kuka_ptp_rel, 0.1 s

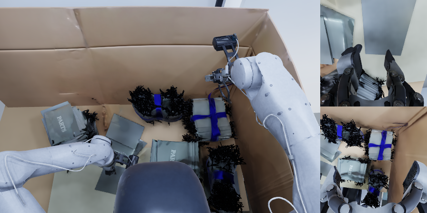R joints -103 71 113 -76 63 8 56, 557 -239 546, 55 7 -83, 16 -99 2, 120. L joints -28 -52 50 -107 29 -31 -32, 351 192 122, -1 -11 -99, -97 24 -1, 38. Camera 78 -6 1226, 47 -1 -88, -3 -100 0

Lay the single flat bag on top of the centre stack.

R: GRIP(120.5)
L: PTP_REL {A1 1.67, A2 -0.16, A3 -1.00, A4 1.80, A5 1.06, A6 -1.22, A7 0.80}
L: GRIP(38.0)
